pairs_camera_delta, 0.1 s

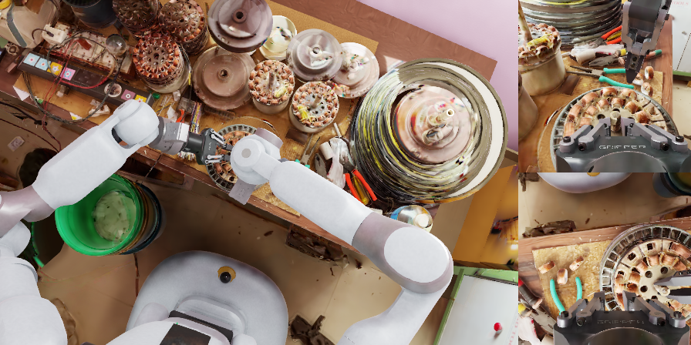R 7 -7 1256, 3 5 100, -85 -52 6, 23. L -53 -43 1286, 75 20 63, -16 98 -12, 15. Camera 1351, 1 -12 -99

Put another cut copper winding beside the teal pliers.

R: position x=-6 y=-4 z=+9 rotation rx=+0.7 ry=+0.2 rz=+0.2 grip=+1 | L: position x=+0 y=+0 z=+0 grip=-15
